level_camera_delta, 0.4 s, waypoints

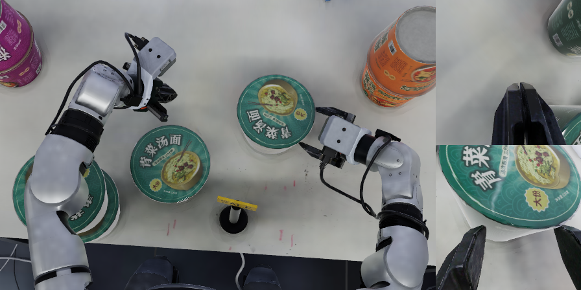R 165 905 281, -69 52 50, 40 -30 87, 59. L -82 885 338, 54 81 24, 68 -25 -69, 0. Camera 993, 0 96 27, 100 0 0

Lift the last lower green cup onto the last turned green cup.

R435502528494485481499 L497507503506507507500
